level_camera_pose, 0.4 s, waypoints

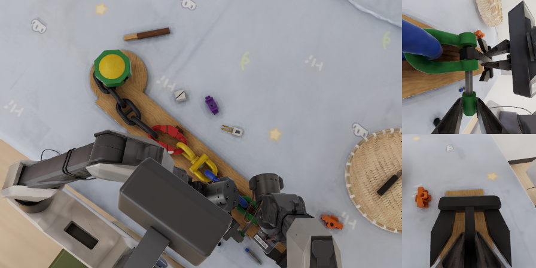R 192 1122 -48, 24 94 -24, -69 -1 -72, 14. L 91 1117 -47, 59 63 -50, 44 -78 -45, 20. Camera 1190, 0 98 18, 100 0 0
R548781238524594476431499428014 L523779238559563450544422455020

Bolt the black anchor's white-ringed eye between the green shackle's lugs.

R547779239523595478431500428000 L521782238558565450547424455000
